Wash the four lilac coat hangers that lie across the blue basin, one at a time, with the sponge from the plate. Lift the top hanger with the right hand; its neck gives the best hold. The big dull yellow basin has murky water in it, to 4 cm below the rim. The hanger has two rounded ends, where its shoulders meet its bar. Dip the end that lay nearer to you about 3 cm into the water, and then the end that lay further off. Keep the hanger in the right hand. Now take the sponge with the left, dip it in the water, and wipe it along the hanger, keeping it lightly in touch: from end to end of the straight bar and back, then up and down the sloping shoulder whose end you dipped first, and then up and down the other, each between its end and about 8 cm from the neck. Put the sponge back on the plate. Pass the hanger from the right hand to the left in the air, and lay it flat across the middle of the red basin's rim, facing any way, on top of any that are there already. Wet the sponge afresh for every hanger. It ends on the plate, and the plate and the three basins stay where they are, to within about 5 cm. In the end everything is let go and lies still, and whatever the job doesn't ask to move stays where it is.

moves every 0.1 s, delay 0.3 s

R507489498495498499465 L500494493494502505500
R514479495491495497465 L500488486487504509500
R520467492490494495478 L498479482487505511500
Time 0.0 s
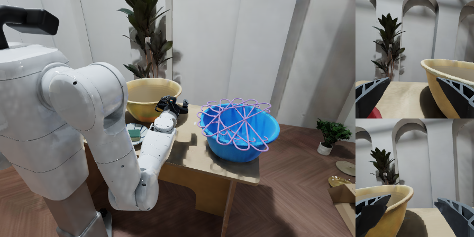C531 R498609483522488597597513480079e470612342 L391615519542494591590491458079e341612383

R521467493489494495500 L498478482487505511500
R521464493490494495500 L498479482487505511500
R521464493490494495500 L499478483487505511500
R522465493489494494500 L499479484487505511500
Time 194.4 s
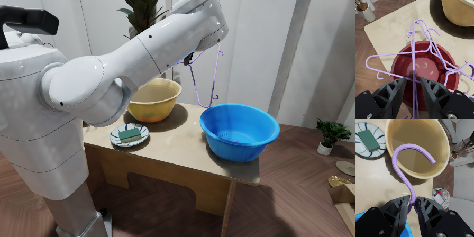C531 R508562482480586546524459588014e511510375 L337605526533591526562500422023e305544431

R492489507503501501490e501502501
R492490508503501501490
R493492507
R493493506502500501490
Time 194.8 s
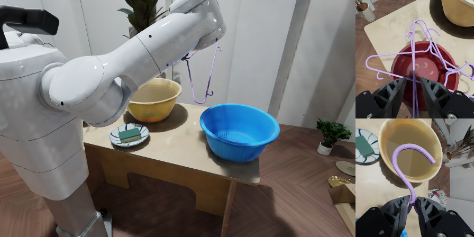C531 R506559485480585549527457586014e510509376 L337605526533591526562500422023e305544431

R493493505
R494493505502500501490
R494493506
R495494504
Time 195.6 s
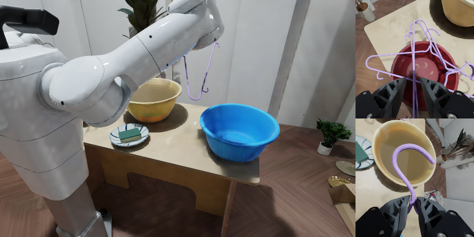C531 R503555489479583552529454584014e510509377 L337605526533591526562500422023e305544431

R497497501
R498498501
hold
hold
hold
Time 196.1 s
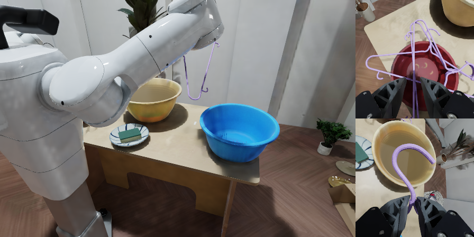C531 R502555489479582552529454584014e510509377 L337605526533591526562500422023e305544431

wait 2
R491498510505504503490 L512500491500501500540
R482497521509507506490 L525500483500502500540
R480500519508505506490 L528501480500503500540
R481502519507505506490 L527501480500503500523
R480500521508506506490 L528501478500502501511
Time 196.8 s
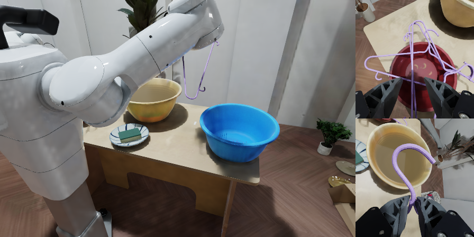C531 R500553492479579558533450580014e510509377 L340604524533591526562500422046e304544430

R480501521508506506490 L529502478500503501500
R478501521508506506490 L529502478500503500500
R478501522508506506490 L529502478499503500500
R477501521508505506490 L528502478499503500500
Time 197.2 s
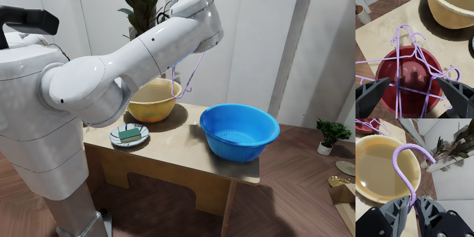C531 R492551501478569569545444570014e510512378 L351604517534591526560500420078e301544426

R478503521508505506490e500517512 L529503479
R477505522508506506490e500519514 L529504478500503501500
R477506522508506506490 L528504478500504501500
R476512521507505506490 L528506478
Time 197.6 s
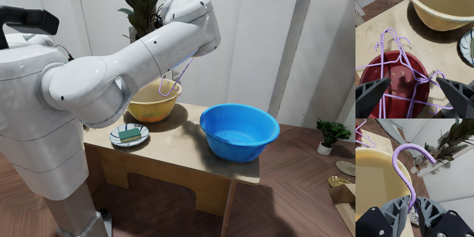C531 R484550512480556581557439556014e510516383 L364604508535590524557500418078e300544425

R477516522507505506490 L528508477499502501500
R478519520507505506490 L527507478499503501500
R479524519506504505490 L527507479500503501500
R481528518505504505490 L528510479500503501500
